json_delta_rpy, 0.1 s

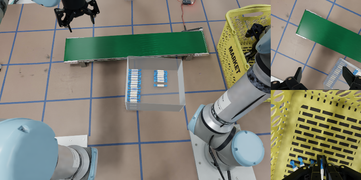R 458 -606 46, 0 1 -100, 29 -96 -1, 9. L 477 199 342, -1 5 -100, 43 -90 -5, 89. Camera -38 20 897, 39 -2 -92, -6 -100 -1

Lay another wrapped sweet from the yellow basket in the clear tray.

{"right": {"position": {"x": 0.1, "y": 4.1, "z": 32.4}, "grip": 0.00}}
